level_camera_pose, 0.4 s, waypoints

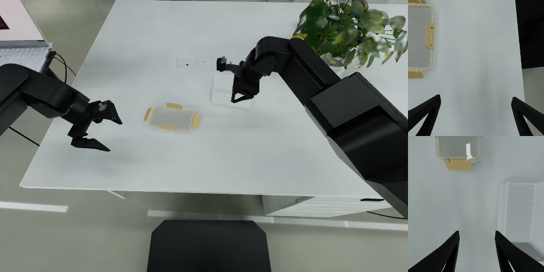R 104 457 412, -33 94 6, 16 -1 99, 45. L -269 464 263, 42 91 -7, -15 0 -99, 90. Base. Camera 593, 0 87 49, 100 0 0
R526614353467594506516499599045 L433616316542591493485500401090 B500500500

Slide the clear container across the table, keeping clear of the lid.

R526614353467594507516499599045 L433616316542591493484500401090 B519497499
